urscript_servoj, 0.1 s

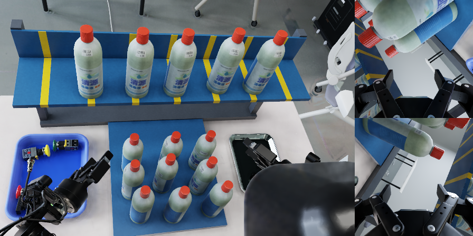R joints 27 -55 21 92 -47 -9 25, 432 -202 195, 79 58 -20, -10 44 89, 86. L joints -2 40 -51 -95 76 4 -18, 400 222 186, 84 -51 -18, 17 56 -81, 81. Camera -7 193 994, 54 -20 -82, -10 -98 17
servoj([0.4785, -0.9531, 0.3692, 1.5989, -0.8164, -0.1649, 0.4418]) # right
rq_move(4) # right
servoj([-0.0284, 0.7027, -0.8910, -1.6616, 1.3349, 0.0765, -0.3099]) # left
rq_move(20) # left

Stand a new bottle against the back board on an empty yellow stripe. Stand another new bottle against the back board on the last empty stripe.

servoj([0.4674, -1.0305, 0.3265, 1.6836, -0.9568, -0.2374, 0.4157]) # right
rq_move(23) # right
servoj([0.0068, 0.7906, -0.8637, -1.7512, 1.4603, 0.1127, -0.2758]) # left
rq_move(35) # left
